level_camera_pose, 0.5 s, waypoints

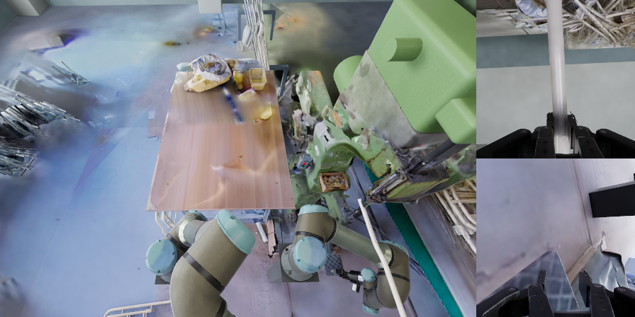R 659 1699 147, -66 71 26, -66 -71 26, 40. L 516 576 -123, 100 0 2, -2 -5 100, 18. Camera 1122, -1 84 54, 100 1 0
R665925287434571526434429526040 L629644219600500502498495600018

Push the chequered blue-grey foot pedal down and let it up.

R665925287434571526434430526040 L629652219600500502498494600000
